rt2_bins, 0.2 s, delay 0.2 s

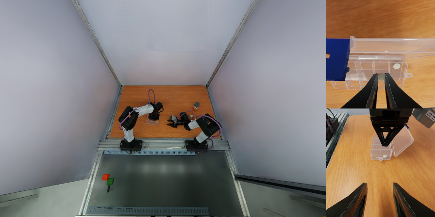R 202 -45 60, 15 90 -42, 98 -17 -2, 36. L 241 99 44, -3 3 -100, -18 -98 -2, 10. Camera -162 6 967, 50 0 -86, 0 -100 0

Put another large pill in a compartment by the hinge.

0 128 128 128 128 128 128 156 128 128 128 128 128 128 186
